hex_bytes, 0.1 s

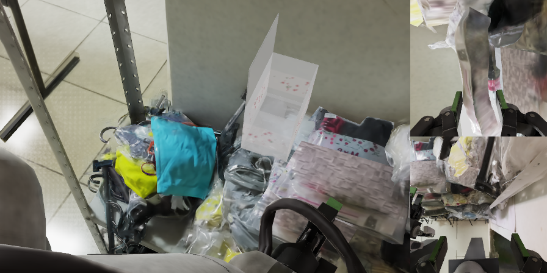R 372 450 159, 19 88 44, 92 0 -38, 91. L 201 707 377, 56 27 78, -15 96 -22, 52. Camera 1099, 0 79 61, 100 0 0

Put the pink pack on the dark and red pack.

80080080080080080000B8027FE805800800800DCD
